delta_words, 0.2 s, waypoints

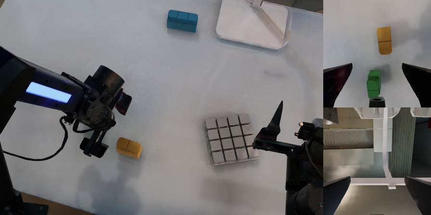R 255 585 240, 20 7 98, -98 -2 20, 84. L -117 841 300, 17 98 9, -43 15 -89, 84. Camera 956, 0 92 39, 100 0 0

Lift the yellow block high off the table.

R right 0 L right 8 down 29 near 11 tipnear 7 ccw 6 tipleft 3
